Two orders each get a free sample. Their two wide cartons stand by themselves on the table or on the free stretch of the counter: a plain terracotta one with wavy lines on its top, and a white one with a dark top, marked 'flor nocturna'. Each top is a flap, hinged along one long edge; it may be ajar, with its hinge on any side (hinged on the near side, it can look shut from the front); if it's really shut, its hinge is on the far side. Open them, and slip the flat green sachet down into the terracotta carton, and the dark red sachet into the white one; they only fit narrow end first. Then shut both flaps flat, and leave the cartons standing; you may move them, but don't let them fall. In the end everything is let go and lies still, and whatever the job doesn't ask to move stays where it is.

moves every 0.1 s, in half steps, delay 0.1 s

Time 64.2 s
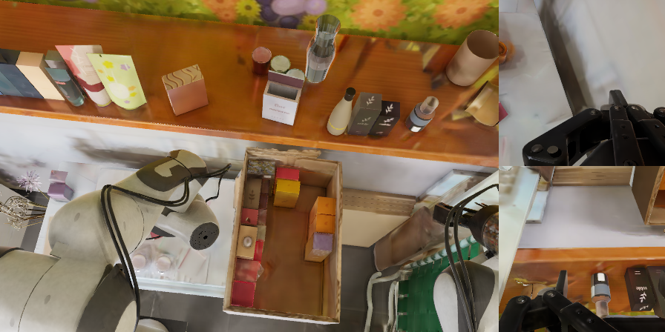C568 R605711308505587549401499512087e573668160 L442774355460564566534443575000e435641250

L565310479547456432500
L566314473547458428500
L570320469543460425500
L572324469540462421500
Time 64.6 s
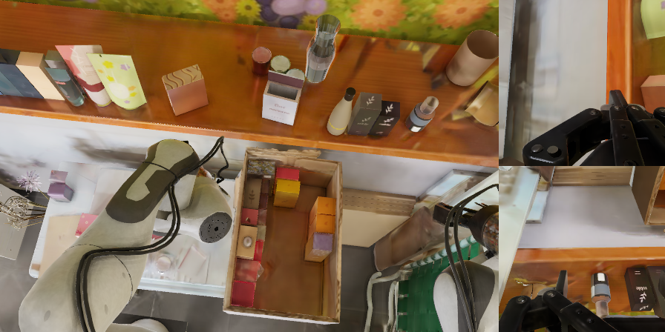C568 R605711308505587549401499512087e573668160 L454744357466560573494421562000e433641226

L581332476534466417500
L587338488532470414500
L605352507522472412500
L618364520516476411500
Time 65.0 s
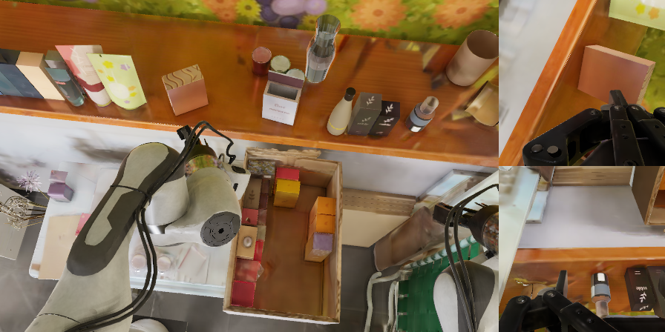C568 R605711308505587549401499512087e573668160 L468716356478557579452423542000e428645211

L637388538506478411500
L652404553498480410500
L667430568488482411500e516464615
L678448584482484411500
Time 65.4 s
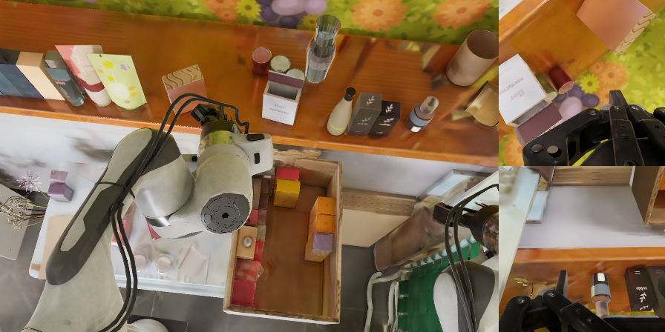C568 R605711308505587549401499512087e573668160 L491695362499561579417456532000e428643216

L683468595478484415500
L686480605474484418500
L650512608480488439500
L614536606485492457500
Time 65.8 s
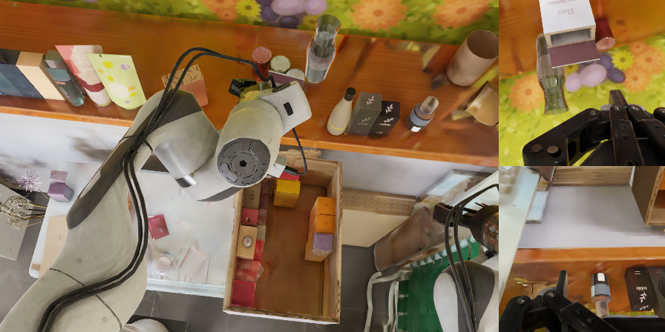C568 R605711308505587549401499512087e573668160 L512690372515565574405488529000e431640231

L568540579490494475500
L540528549495496484500
L520510527497498490500
L507496512501498492500
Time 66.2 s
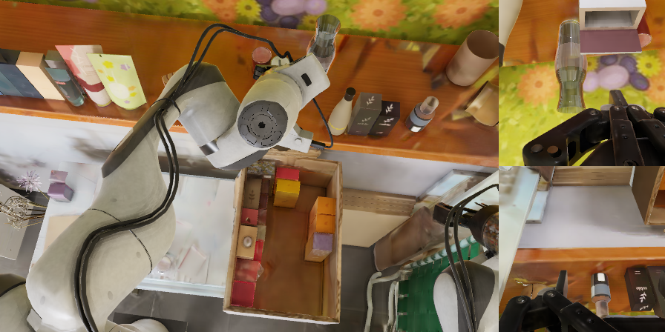C568 R605711308505587549401499512087e573668160 L520696381519567572404498528000e437640244

L502492504502498494500
L500494502502498494500
L500498502500498494500
hold
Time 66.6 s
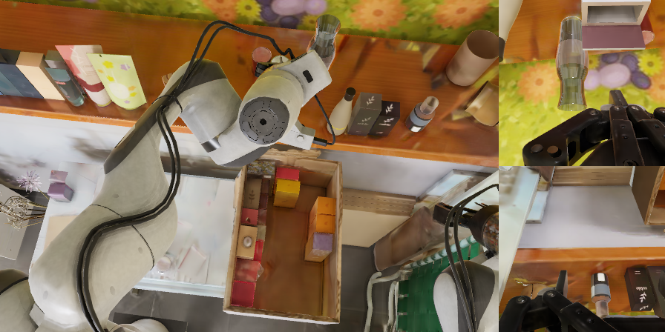C568 R605711308505587549401499512087e573668160 L520695382519567572404498528000e437640245

hold
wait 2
R470504504498482494500 L465494486496504498514
R440508508495466490500 L430486471492510503514
R389516516493436482500 L378474447489520509533
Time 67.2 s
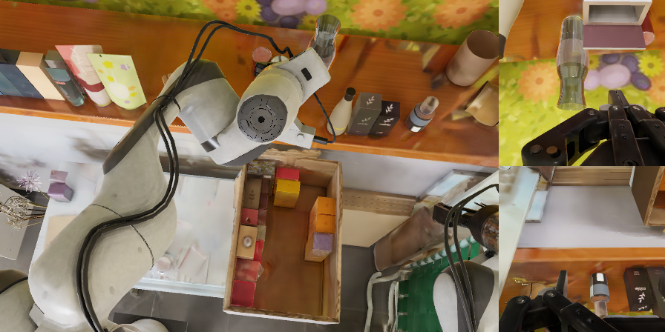C568 R603711308504587549400501507087e576668160 L518694382521568570404501528012e435640243

R349524521488416477500 L338466421485526513523
R323532525484400471500 L312466397481530515540
R313534525482394467500 L305468380479532518534
R311534528481392465500 L306480369477534516540
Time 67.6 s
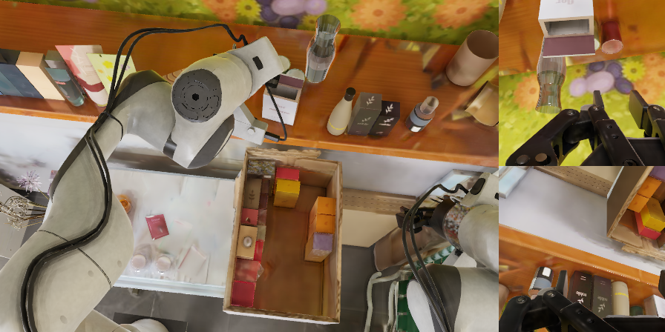C568 R576715311494590543411515456087e590663165 L489687375524575561408497540047e422641230

R314528533483392463500 L314492369477536516531
R312528539485392461500 L320512370477536514532
R309528546487392459500 L327524374479536512522
R301532550491394459500 L335542379481534509516
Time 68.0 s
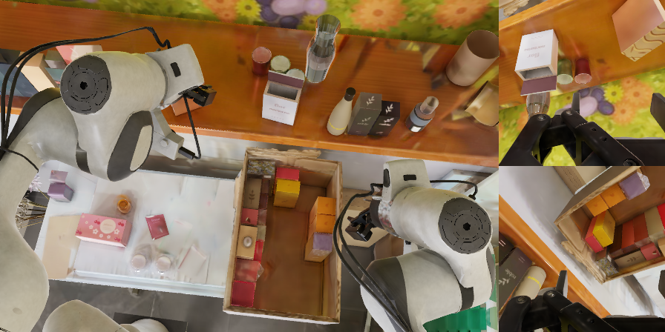C568 R548719313490594532450523416087e597653182 L459685360525583549415495552083e408647215

R298536557495394458500 L341552383481532509507
R296544559499398458500 L346566387483530509500e441564410
R294550559501400460500 L342572389485528511500
R294556559503404464500 L338578393487526513500
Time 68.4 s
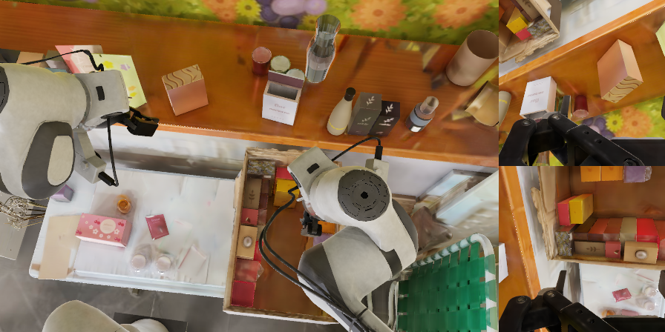C568 R522725317494596527497527404087e592644201 L438692348529587539421498562088e400654206

R294560557506406466500 L336578393487524513500
R294568557510408467500 L338578395489524513500
R295574555512410469500 L340578397489524513500
R295584551512412473500 L342576399487524513500
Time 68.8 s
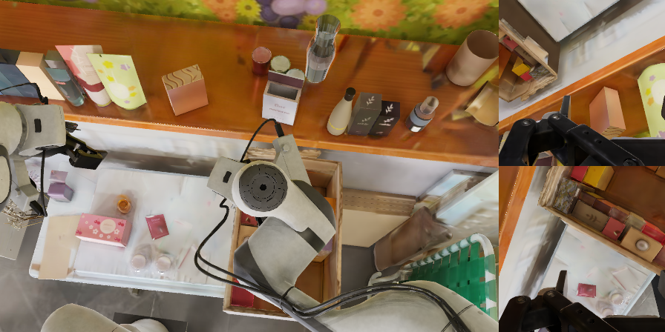C568 R493734322497596529545527415087e577641223 L412702336527591531427499569088e396661197

R297592549512414475500 L342576399487526513500
R303602548512416475500 L355570406487524511500
R305610546514418477500 L363562414487522511500
R314624541515420479500 L410540440491518509500
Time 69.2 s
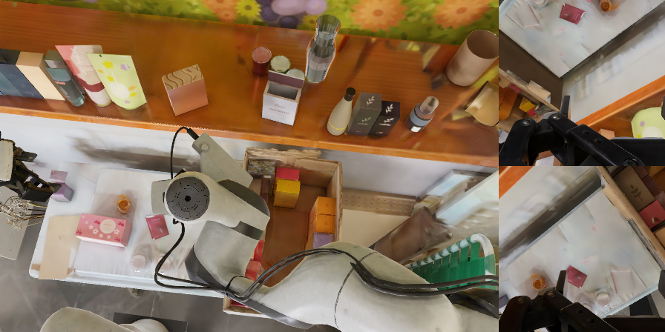C568 R463750326497594534582521447087e557647242 L387714322526594523434500575088e395666191

R322638535515420479500 L451520461494514506500
R342656527513420479500 L482508479494510506500
R355670522513422479500 L495504484494508506500
R377684515511422481500 L495504486494506506500
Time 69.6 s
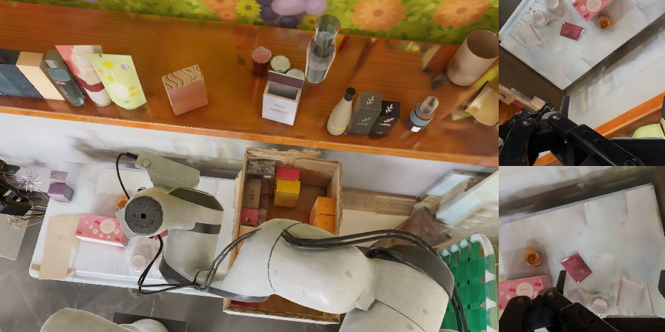C568 R443774328494593537598512484087e541661256 L383715320527594522436500577088e395667190

R393692512509424481500 L495502486494506506500
R408696507509426483500 L495502486494506506500
R418696506509428485500 L495502486494506506500
R430682503509442491500 L495502486494506506500
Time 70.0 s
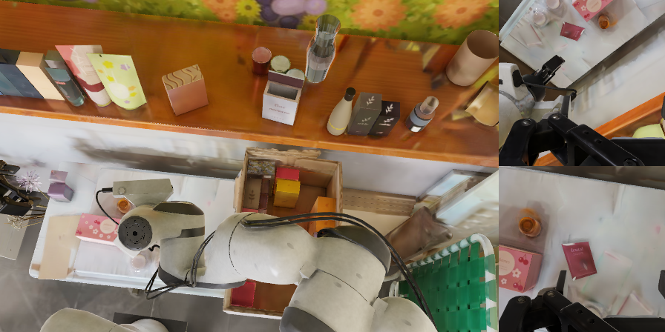C568 R433800326491593537599503517087e530676264 L383715320527594522436500577088e395667190

R440668500508456495500 L495502486494506506500
R450640500508472499500 L497500488496506506500
R456616497506482502500 L498498494498504504500
R464570503506488504500
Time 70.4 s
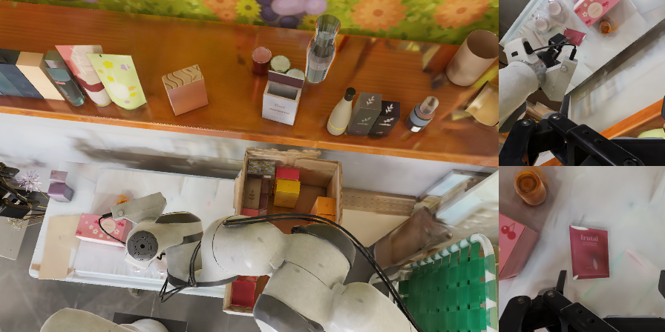C568 R429824324489593536594499533087e522692269 L382715318525595520437500578088e395667190

R470532506506492504500
R475504512506496506500
R481492511504496506500
R485490509504498504500
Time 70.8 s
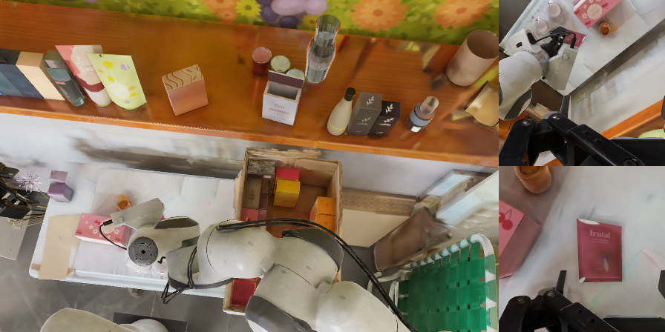C568 R426829324488592537594499535087e519699269 L382715318525595520438500578088e395667190

R488494507
R490496505
R492498503
R492498503
R492498503
R490522501502496502490
R490544501502496502490
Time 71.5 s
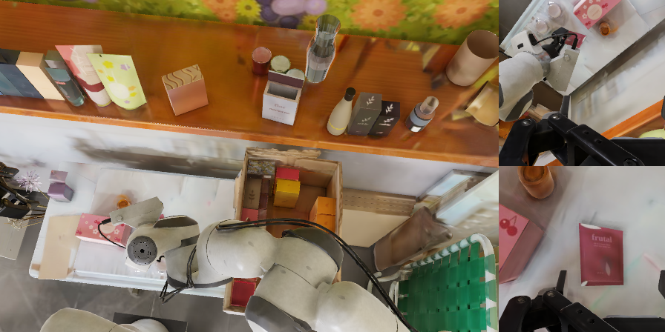C568 R426829324487592537594499534081e519701269 L382715318525595519438500578088e395667190

R488562501502496502489
R486572501
R484568503504496506500
R482560505504498506500
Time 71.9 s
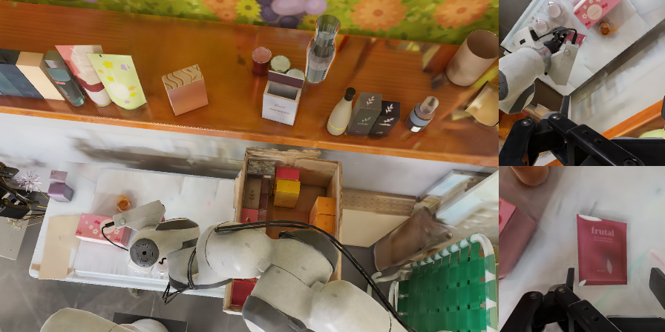C568 R427838324488593536594498535074e518705269 L382715318525595519438500578088e395667190

R480538507504498506500
R480518507504500506500
R480502507504500506500
R482496505504500506500
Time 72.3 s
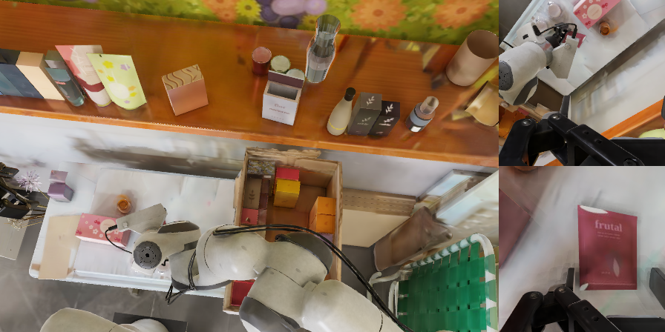C568 R426843324488592536593498536074e516710269 L382715318525595520438500578088e395667190

R486496503504500506500
R490498503
R490500503
R490500503
R490498501
R490498501502500506460
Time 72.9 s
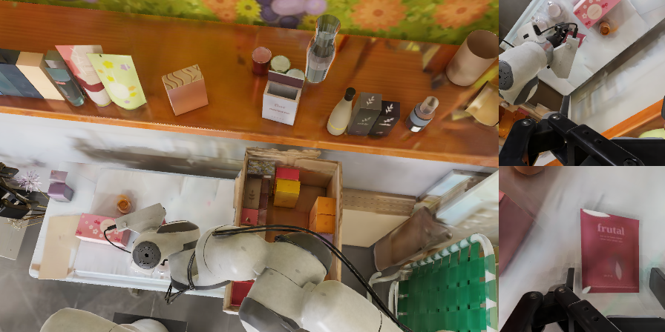C568 R426843324488592537593498536074e516711269 L382715318525595520438500578088e394667190

R490498501502500506460
R490498503502500506460
R494500502502500504460
R498502502502502504460
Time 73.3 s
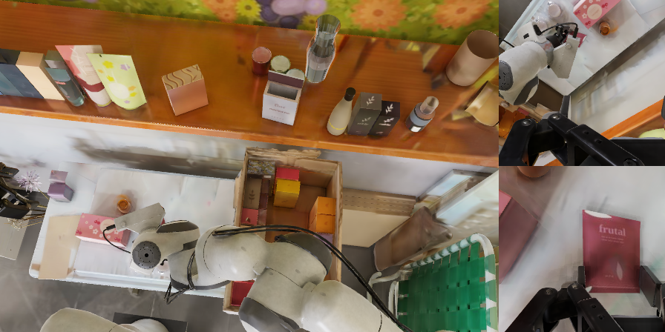C568 R425842324487592537593499536055e516711269 L382715318525595520438500578088e394667190

R498502502502502502460
R498502502502502502460
hold
hold
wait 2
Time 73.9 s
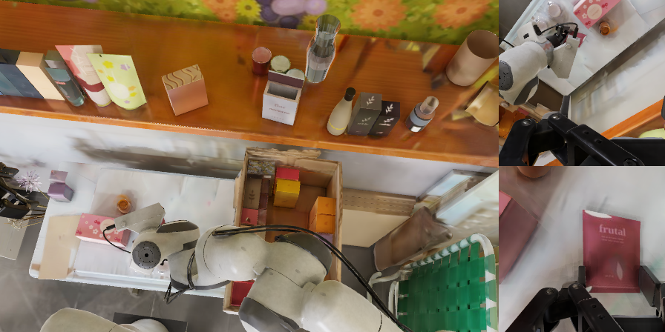C568 R425842324487592537593499536055e516711269 L382715318525595520438500578088e394667190

hold
hold
R498504500
R498504498
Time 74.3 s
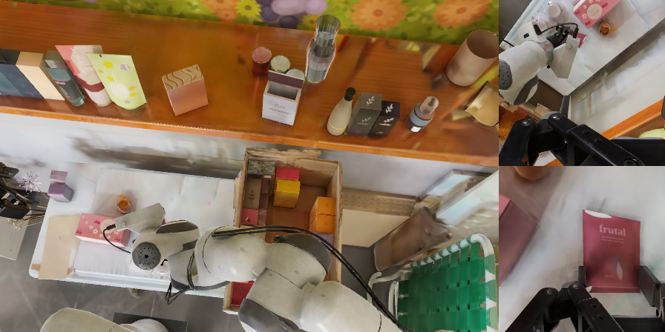C568 R425842325487592538594499535055e516711269 L382715318525595520438500578088e394667190

R498504498
R498504498
R496480502
R494458506
R495436508
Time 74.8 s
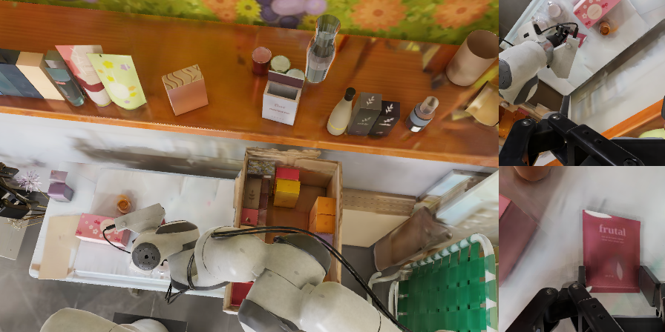C568 R424842325487591538594499535055e516710268 L382715318525595520438500578088e394667190

R497416510
R502428506
R510446499
R519468489494498494490
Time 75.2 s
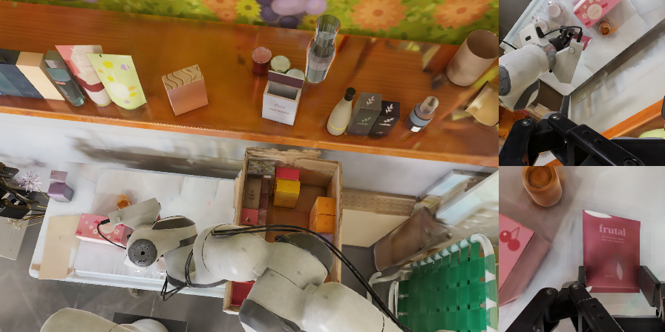C568 R421834328484590541594501535055e516708268 L382715318525595520438500578088e394667190

R523482484494498494490
R523486482494498494490
R519484483494498494490
R517480485494498494490
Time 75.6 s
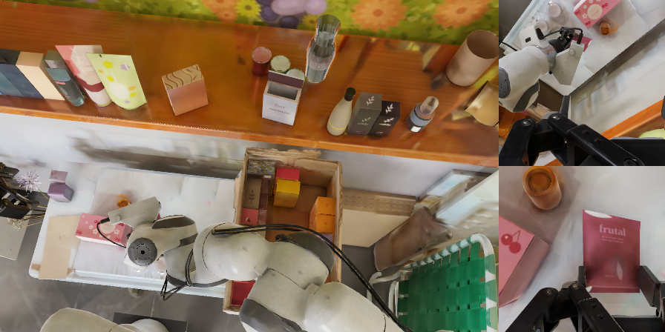C568 R422834328484590540594501535055e517706268 L382715318525595519438500578088e394667190

R515480487494498494490
R515480487494498494490
R524450498496506498490
R533420510496516500490
R548372529498538506490
R563334540501558512490
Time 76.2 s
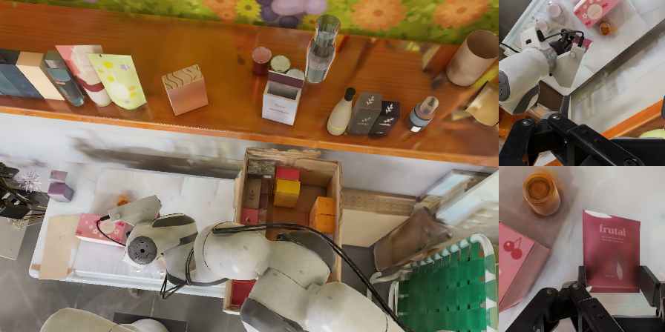C568 R422826332484589543596505526055e518700268 L382715318525595519438500578088e394667190

R579314542503578518490
R589306538504588522490
R598312527504594526490
R602318519506596530490
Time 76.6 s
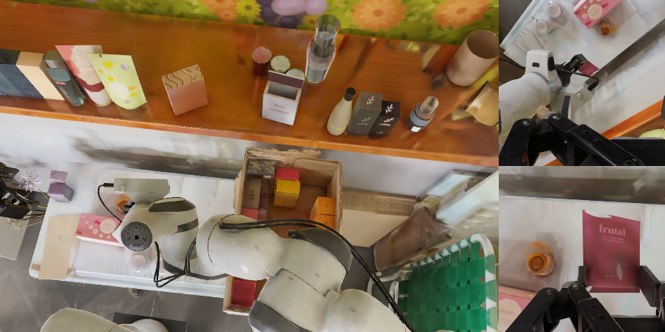C568 R428803342489585551598518491055e522687265 L382715318525595519438500578088e394667190

R607326510507596536490
R611330506507594538490
R616334502509592541490
R620338497509592545490
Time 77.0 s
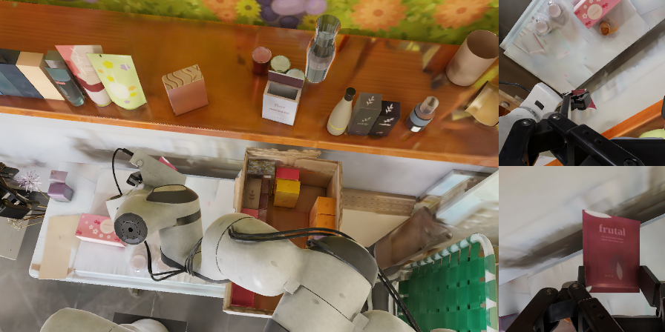C568 R439774350497579561573543448055e529670256 L382715318525595519438500578088e394667190

R622342491510588549490
R623346487512586551490
R625348485514584555490
R625350485516582555490
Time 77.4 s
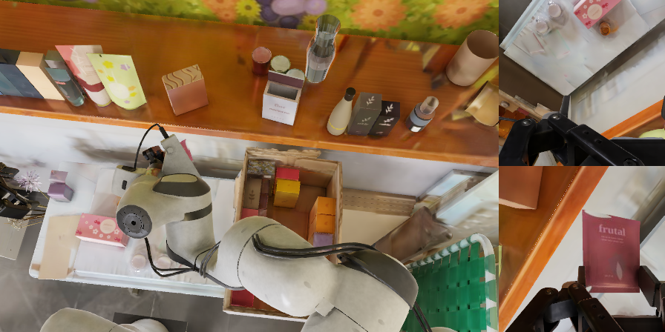C568 R451751354502573568529564429055e539658249 L382715318525595519438500578088e394667190

R625354483516578559490
R623356483518574561490
R623362485519572563490
R621366487521570565490
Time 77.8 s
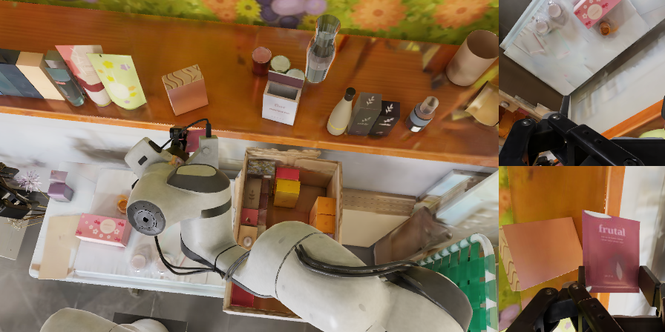C568 R463731357505567574484573434055e550650243 L382715318525595519438500578088e394667190

R624372491521568565490
R624380495521568567490
R627390505521566567490
R631400515521566567490
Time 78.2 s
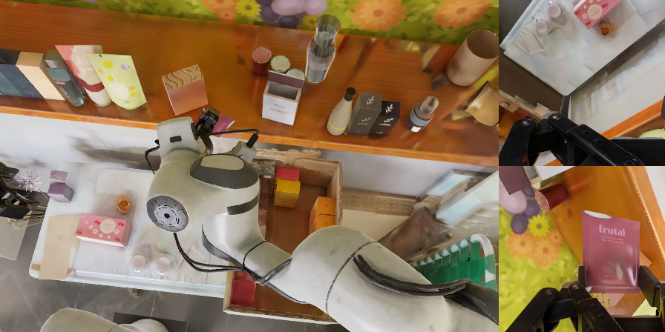C568 R477710361508560580438565457055e562644238 L382715318525595519438500578088e394667190

R636414528521566567490
R639424538521566569490
R642440550521566569490
R642452556521566567490
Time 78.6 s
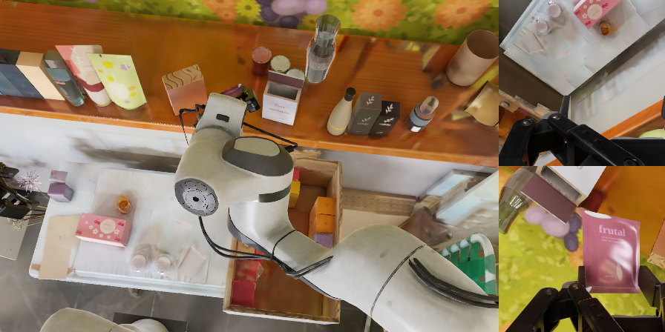C568 R494697369514554583408538490055e570642235 L382715318525595519438500578088e394667190

R639470566521564563490
R632484577520560561490
R600508579515542543490
R568526579510526525490
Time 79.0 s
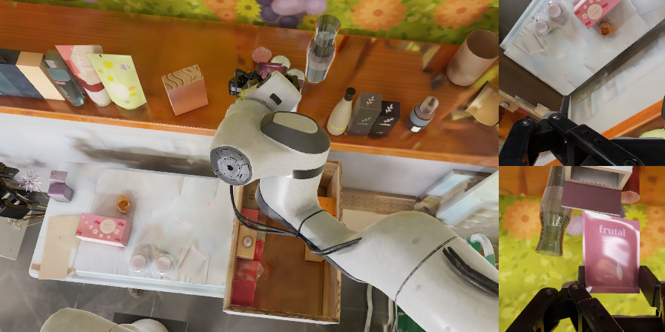C568 R515693381523551583403505523055e573642237 L382715318525595519438500578088e394667190

R534528556505512512490
R510522533
R497510514
R496502504
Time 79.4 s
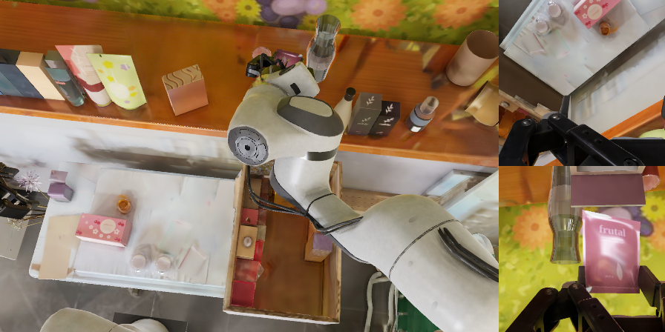C568 R519696388525550583404499529055e571643240 L382715318525595519438500578088e394667190

hold
hold
R502500496
R502502496
